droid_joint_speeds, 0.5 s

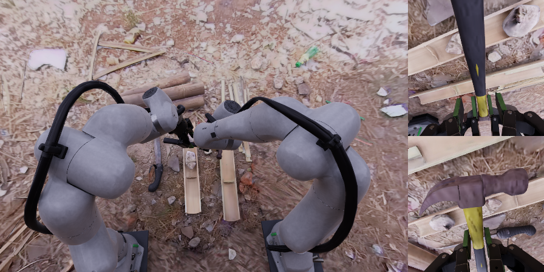R joints 26 10 11 -141 38 163 108, 424 -20 160, 9 33 -94, -97 26 0, 25. L joints -62 12 33 -132 -49 138 -66, 433 27 188, -12 -41 -91, 97 -26 -1, 53. Camera -157 2 1194, 52 -3 -85, -7 -100 -1

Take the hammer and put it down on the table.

[0.00, 0.00, 0.00, 0.00, 0.00, 0.00, 0.00, 1.00, 0.00, 0.12, -0.05, 0.03, -0.13, 0.04, 0.07, 0.85]
